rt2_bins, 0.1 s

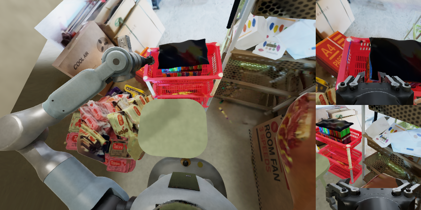R 297 -574 864, 71 38 -59, 49 -87 3, 104. L 620 170 799, 64 -13 -76, 0 -99 17, 31. Camera 163 -2 1330, 36 20 -91, 7 -98 -19

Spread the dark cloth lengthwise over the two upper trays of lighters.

0 128 128 128 128 128 128 0 126 129 131 128 128 128 177
